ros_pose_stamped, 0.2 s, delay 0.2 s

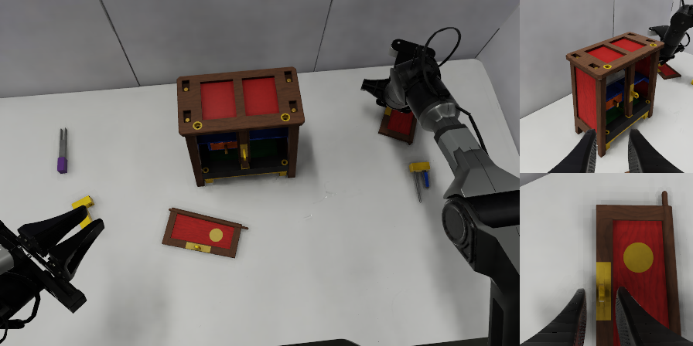R 584 -321 44, 37 -21 -90, -44 -90 2, 20. L 297 206 290, 71 -64 -31, -67 -74 0, 21. Camera 156 6 760, 37 -4 -93, -9 -100 1
right_pose: {position: {x: 0.5840, y: -0.3213, z: 0.0441}, orientation: {x: 0.951, y: -0.219, z: 0.210, w: 0.059}}
right_gripper: {position: 0.0201}
left_pose: {position: {x: 0.2973, y: 0.2064, z: 0.2900}, orientation: {x: 0.755, y: -0.292, z: 0.548, w: 0.210}}
left_gripper: {position: 0.0209}

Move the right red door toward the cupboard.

right_pose: {position: {x: 0.5874, y: -0.3220, z: 0.0291}, orientation: {x: 0.951, y: -0.219, z: 0.211, w: 0.058}}
right_gripper: {position: 0.0203}
left_pose: {position: {x: 0.2971, y: 0.2063, z: 0.2900}, orientation: {x: 0.755, y: -0.292, z: 0.548, w: 0.211}}
left_gripper: {position: 0.0204}
